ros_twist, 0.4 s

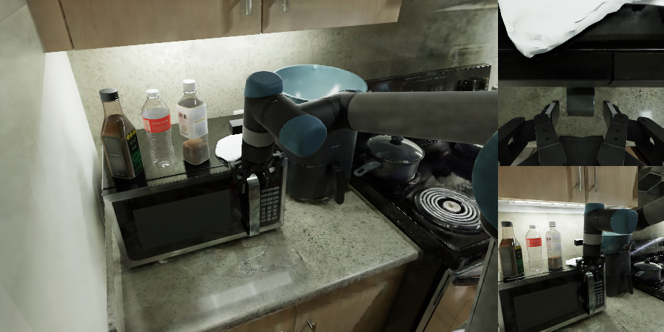R 572 174 245, 17 -3 -98, -15 -99 0, 53. Camera -12 520 748, 73 -41 -55, -49 -87 0

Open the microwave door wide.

twist: {linear: {x: -0.004, y: -0.001, z: 0.008}, angular: {x: 0.00, y: 0.01, z: 0.00}}
gripper: {position: 0.000}
